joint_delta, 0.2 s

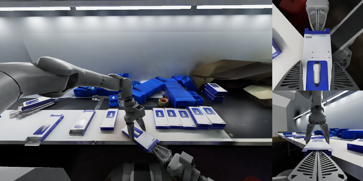R joints -107 -24 -12 -78 22 38 41, 165 -64 13, 67 74 0, 74 -67 0, 0. L joints -5 20 119 -63 -31 -11 -65, 239 17 24, -23 -25 -94, -74 67 0, 98. Base. Camera -242 26 593, 89 1 -47, 1 -100 -1

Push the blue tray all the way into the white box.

R507504497502494496495500 L500500500500500500500498 B500500500
